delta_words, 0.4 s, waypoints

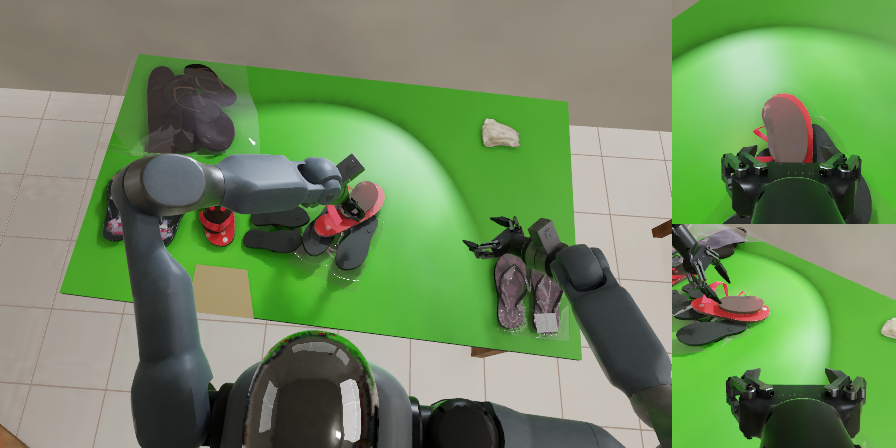R 367 1101 388, -42 74 53, 79 0 62, 94. L 55 1160 487, 27 94 22, 59 2 -81, 93. Camera 1257, 1 94 34, 100 -1 0

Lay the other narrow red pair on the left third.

R tipaway 0 open 1 L right 11 down 44 away 11 tipaway 0 close 1
